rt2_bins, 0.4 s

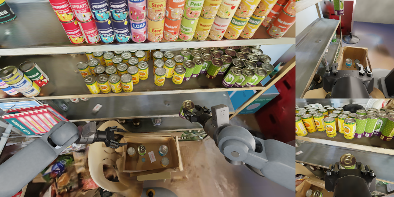R 491 -200 567, 74 16 -66, 21 -98 0, 53. L 406 111 421, 10 -73 -68, -99 -14 0, 62. Camera 179 15 1193, 51 -3 -86, -6 -100 0

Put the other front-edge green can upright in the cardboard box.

0 104 183 81 127 127 216 150 144 206 172 123 128 218 99
